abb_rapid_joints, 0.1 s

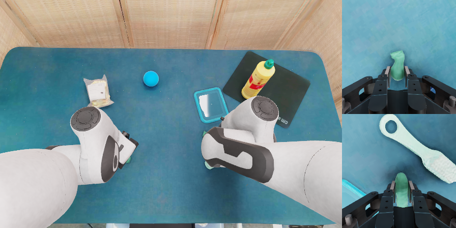R joints -9 24 16 -135 4 160 69, 510 -161 29, 2 14 -99, -92 38 3, 20. L joints -18 15 8 -148 -19 160 81, 422 185 28, -5 -7 -100, -88 47 1, 22. Camera 274 8 857, 36 1 -93, 8 -100 2
T_ROB_R: MoveAbsJ [-9.2,23.9,16.4,-135.2,4.4,160.4,69.0], vmax, fine, tool0;
T_ROB_R: g_MoveTo 20.5;
T_ROB_L: MoveAbsJ [-17.6,15.2,7.9,-147.8,-19.1,159.6,80.9], vmax, fine, tool0;
T_ROB_L: g_MoveTo 22.0;

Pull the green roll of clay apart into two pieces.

T_ROB_R: MoveAbsJ [-7.5,25.0,14.7,-134.6,2.9,162.2,70.1], vmax, fine, tool0;
T_ROB_R: g_MoveTo 0.3;
T_ROB_L: MoveAbsJ [-15.8,16.6,6.1,-146.4,-21.8,159.7,84.0], vmax, fine, tool0;
T_ROB_L: g_MoveTo 0.4;
